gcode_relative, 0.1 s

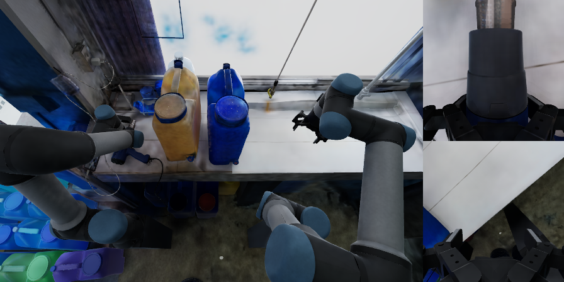R 331 -387 316, -1 1 -100, -67 -75 -1, 85. L 457 475 17, 0 1 -100, -16 -99 -1, 60. Camera -85 15 1028, 48 -2 -88, -1 -100 1

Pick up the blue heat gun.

T2 G91 G1 X-0.2 Y0.1 Z1.6 A0.0 B0.0 C0.0 S19.9
